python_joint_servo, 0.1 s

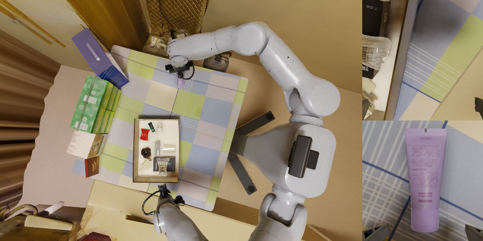R joints 3 -55 -47 -59 23 -10 54, 494 -302 88, 1 0 -100, 90 43 0, 53. L joints 128 65 -79 -108 -4 -20 -9, 388 339 192, 17 -1 -99, -49 87 -9, 76. Camera 384 30 1134, 2 -6 -100, -96 -28 0
right.servo_j([0.058, -0.962, -0.812, -1.030, 0.398, -0.169, 0.945])
right.gripper.move(0.053)
left.servo_j([2.236, 1.137, -1.379, -1.880, -0.065, -0.343, -0.153])
left.gripper.move(0.076)

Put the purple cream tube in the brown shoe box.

right.servo_j([-0.037, -1.005, -0.809, -0.955, 0.403, -0.181, 0.894])
right.gripper.move(0.054)
left.gripper.move(0.077)
